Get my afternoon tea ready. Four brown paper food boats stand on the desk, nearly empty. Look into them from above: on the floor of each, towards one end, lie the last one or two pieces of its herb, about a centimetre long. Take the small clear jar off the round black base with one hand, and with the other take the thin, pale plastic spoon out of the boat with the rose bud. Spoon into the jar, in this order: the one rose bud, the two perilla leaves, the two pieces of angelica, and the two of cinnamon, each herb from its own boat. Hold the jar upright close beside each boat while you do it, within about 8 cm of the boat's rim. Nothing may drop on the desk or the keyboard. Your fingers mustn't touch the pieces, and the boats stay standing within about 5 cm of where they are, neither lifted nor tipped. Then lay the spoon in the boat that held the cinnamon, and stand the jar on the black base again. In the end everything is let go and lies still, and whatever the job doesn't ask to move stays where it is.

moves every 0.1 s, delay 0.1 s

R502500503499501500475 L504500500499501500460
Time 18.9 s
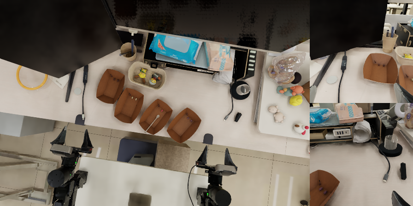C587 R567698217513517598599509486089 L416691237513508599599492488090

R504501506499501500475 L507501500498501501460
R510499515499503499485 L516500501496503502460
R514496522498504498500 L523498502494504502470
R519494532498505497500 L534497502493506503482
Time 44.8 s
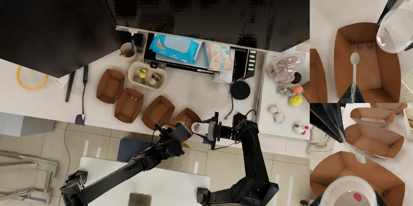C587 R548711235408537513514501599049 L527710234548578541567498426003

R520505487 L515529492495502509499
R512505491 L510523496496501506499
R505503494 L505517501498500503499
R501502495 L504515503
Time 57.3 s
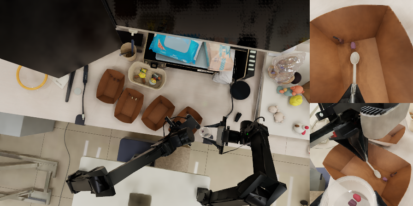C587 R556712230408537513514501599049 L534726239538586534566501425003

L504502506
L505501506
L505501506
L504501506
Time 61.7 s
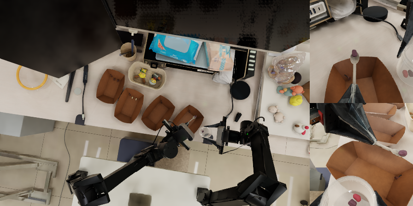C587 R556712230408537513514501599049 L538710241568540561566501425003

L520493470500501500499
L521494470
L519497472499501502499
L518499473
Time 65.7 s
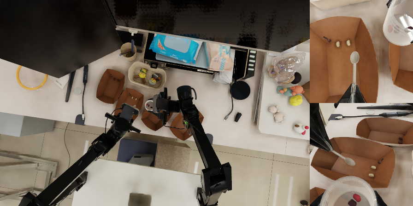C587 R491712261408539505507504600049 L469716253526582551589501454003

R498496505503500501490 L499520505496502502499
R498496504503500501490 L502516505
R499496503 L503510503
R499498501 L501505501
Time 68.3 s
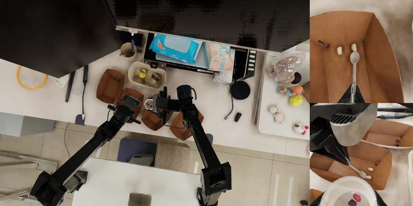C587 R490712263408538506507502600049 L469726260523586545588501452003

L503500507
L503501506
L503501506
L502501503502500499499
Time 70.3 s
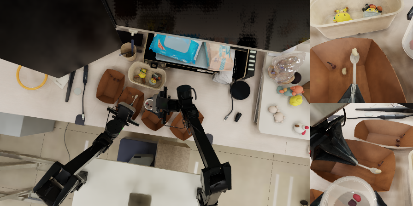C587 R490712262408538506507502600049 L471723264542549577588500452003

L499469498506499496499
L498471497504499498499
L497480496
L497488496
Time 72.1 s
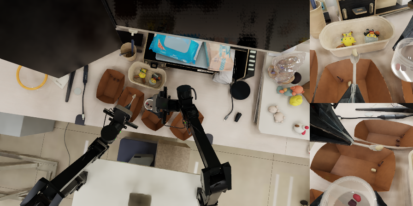C587 R490712262408538505507502600049 L471710263543541581588500453003

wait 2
L503499498499501500499
L507498496500502500499
L516495490499504500499
L523493486499506500499
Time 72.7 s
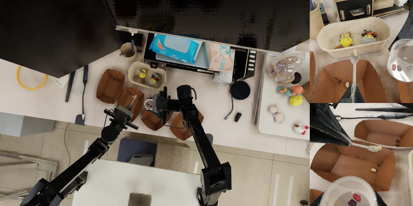C587 R490712262408538505507502600049 L472710262544540580587500451003

L527491484499506500499
L527492483499506501499
L524493485499505501499
L522494487499505500499
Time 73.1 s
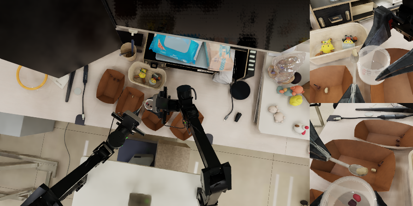C587 R490712262408538505507502600049 L483706256551540576583501444003

L514497491494500496499
L509499494490496492499
L505501497482489482499
L505501497476485474499
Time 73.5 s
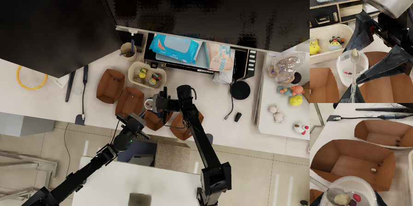C587 R490712262408538505507502600049 L488704253554542573583490445003

L506500497472481465499
L507500497470478459499
L507498499467476456499
L505497500464476456499
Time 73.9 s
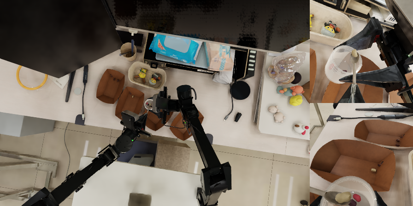C587 R490712262408538505507502600049 L491703252555541573577441476003

L504496501468478460499
L504497500472480465499
L503498500481485475499
L502499501487489483499
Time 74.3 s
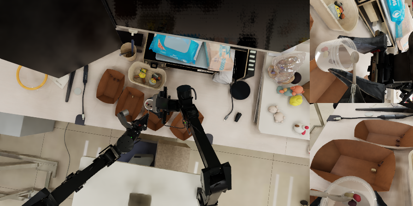C587 R490712262408538505507502600049 L492701252555541573542411519003

L498500503495497496499
L496501503501504505499
L491501505510514520499
L487501506516522530499
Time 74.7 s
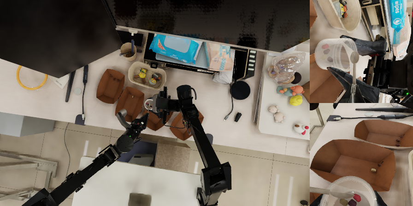C587 R490712262408538505507502600049 L491701253555542573538410523003

L484501507521525536499
L483503506523526538499
L480510504516522536499
L479515502508518533499
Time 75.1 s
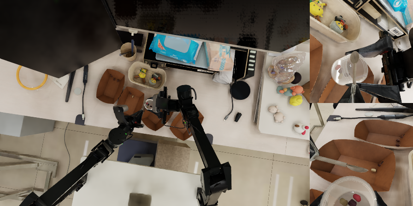C587 R490712262408538505507502600049 L485701256555548568572432490003

L474522500501515533499
L471527499497514534499
L468530499496514534499
L468531498495515534499
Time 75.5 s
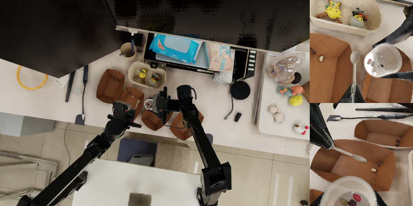C587 R490712262408538505507502600049 L475707257544567560590465473003

L470530498495515531499
L473526499496514528499
L481523501497510519499
L489520503497506512499
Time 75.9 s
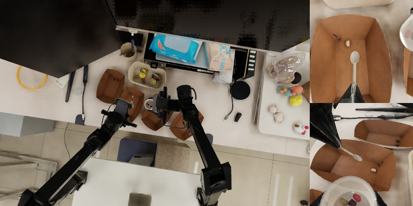C587 R490712262408538505507502600049 L466717257528582550591495459003

L496516505498503506499
L499513506499501503499
L499507504
L499503503
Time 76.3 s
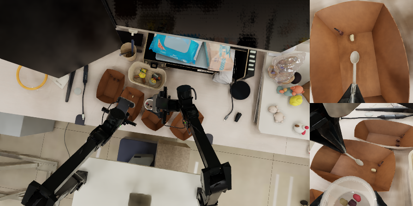C587 R490712262408538505507502600049 L464722258524585548589500455003

L499501502
hold
hold
hold
hold
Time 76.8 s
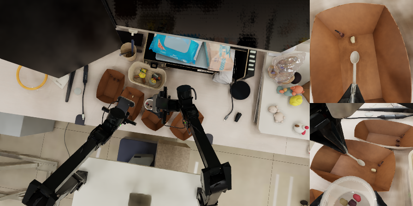C587 R490712262408538505507502600049 L464722259524584548589500455003

hold
hold
hold
hold
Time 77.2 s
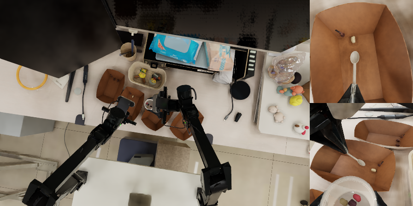C587 R490712262408538505507502600049 L464722259523585548589501455003

hold
hold
L500501501499500500499
L501503502
L502505504498501501499
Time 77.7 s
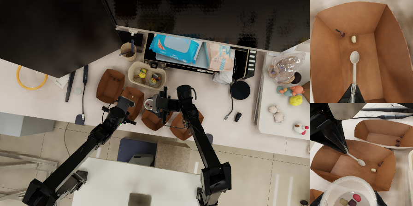C587 R490712262408538505507502600049 L464723259523585548590501456003

L503506505497501501499
L503506506497501501499
L503506505
L503505505
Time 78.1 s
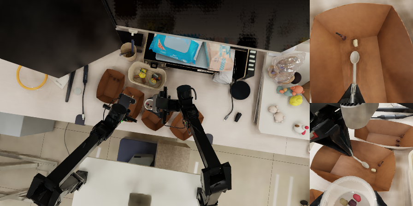C587 R490712262408538505507502600049 L464725262521587545589502455003

L504503505
L505501506
L505501506
L505501506
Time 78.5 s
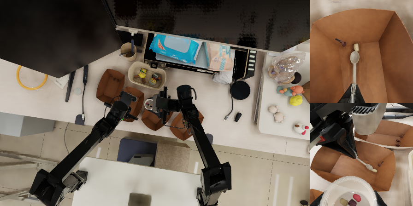C587 R490712262408538505507502600049 L465726264521587545589502455003

L504501506
L504501505
L504501504
L503501502502501498499
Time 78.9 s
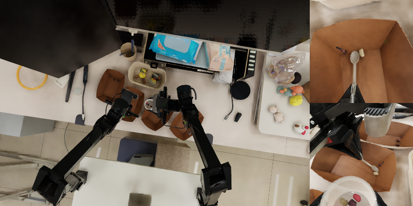C587 R490712262408538505507502600049 L466726267521587545589502455003

L502502500505501496499
L501502500507500495499
L502501500508500495499
L502500501509500495499
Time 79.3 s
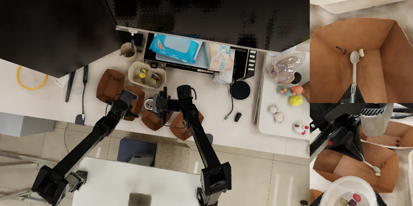C587 R490712262408538505507502600049 L467727268524583550589501455003

L501499502509500494499
L502498503510500494499
L502497503511500494499
L503496504512500493499
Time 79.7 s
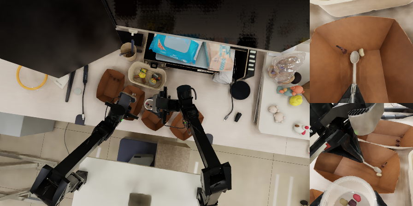C587 R490712262408538505507502600049 L467728268528577557589500455003

L503494505513500493499
L504491505514501493499
L503489503514501493499
L503487501515500492499
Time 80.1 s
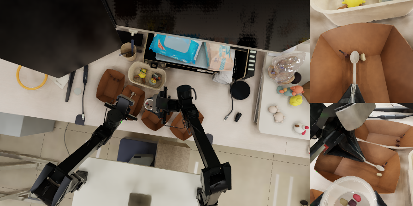C587 R490712262408538505507502600049 L466727268534564569589501455003

L503484501516500491499
L503480501515500491499
L502478501514500492499
L501474499510501494499
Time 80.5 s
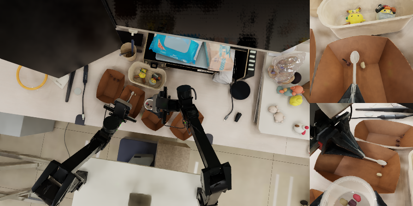C587 R490712262408538505507502600049 L467723268539549578590500456003

L500469497507501496499
L500470497504501498499
L500479496
L500489495
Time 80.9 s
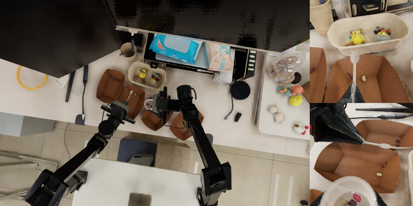C587 R490712262408538505507502600049 L466713268541541582589500455003

L501491497
L501495499
L501496500
L501497500
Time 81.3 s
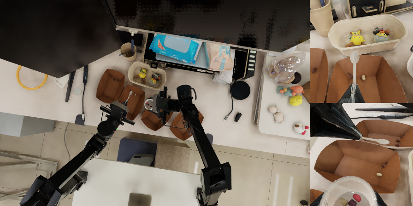C587 R490712262408538505507502600049 L466711267541542581589501455003

L501497500
L501496500
L501496500
L501497500
hold
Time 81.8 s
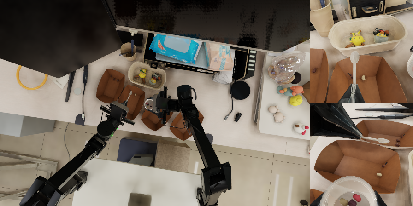C587 R490712262408538505507502600049 L466711267541542581589501455003

hold
hold
hold
hold
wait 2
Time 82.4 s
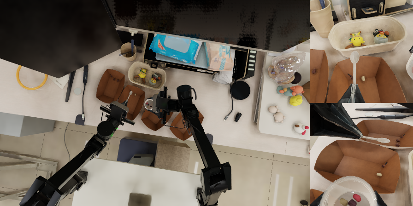C587 R490712262408538505507502600049 L466711267541542581589500455003

L500501498497500501499
L499502497495500502499
L499507493489500505499
L498512490485500508499
L498515488481500510499
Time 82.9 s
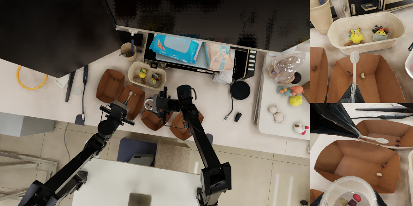C587 R490712262408538505507502600049 L467710266539548578589501455003

L497517487479500511499
L496517487479500511499
L496517486479500511499
L497519487479500511499
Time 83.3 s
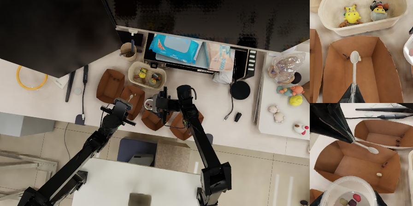C587 R490712262408538505507502600049 L466713263533568565589501454003

L497520487479500510499
L497520492484499508499
L498520496489499505499
L498517500494499503499
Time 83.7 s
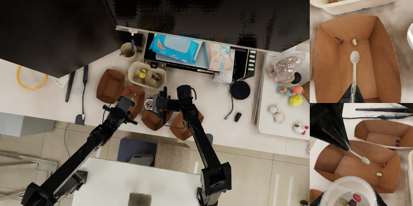C587 R490712262408538505507502600049 L466719261525583550589501453003

L499513502497499501499
L499508502
L500504501
L500502500
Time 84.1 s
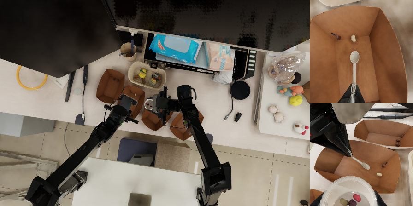C587 R490712262408538505507502600049 L467722261524584548589501454003

L499503499
L499503499
L499503499
L499502499
hold
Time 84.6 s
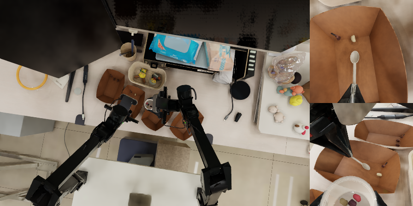C587 R490712262408538505507502600049 L467723261524584548589501454003

hold
hold
hold
hold
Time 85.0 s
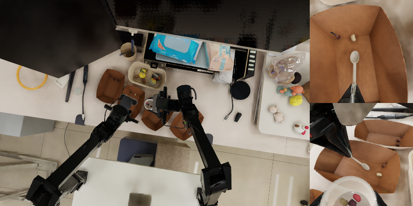C587 R490712262408538505507502600049 L467723261524585548589501454003

hold
L500502502499500500499
L501503503498500501499
L502505505498500502499
L502506506497501502499
